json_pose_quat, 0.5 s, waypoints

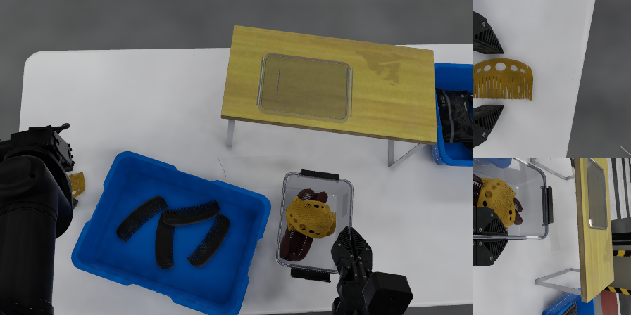R 406 -19 128, 81 -8 -57, -13 -99 -5, 4. L 525 530 5, 0 1 -100, 96 28 0, 68. Camera 294 210 869, 33 -4 -94, 0 -100 4
{"right": {"position": [0.406, -0.019, 0.128], "rotation": [0.009, 0.885, -0.068, 0.461], "gripper": 0.004}, "left": {"position": [0.525, 0.530, 0.005], "rotation": [0.002, -0.599, -0.801, -0.002], "gripper": 0.068}}

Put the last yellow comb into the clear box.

{"right": {"rotation": [0.009, 0.884, -0.068, 0.462], "gripper": 0.000}, "left": {"position": [0.524, 0.529, 0.008], "rotation": [0.001, -0.600, -0.800, 0.002], "gripper": 0.041}}
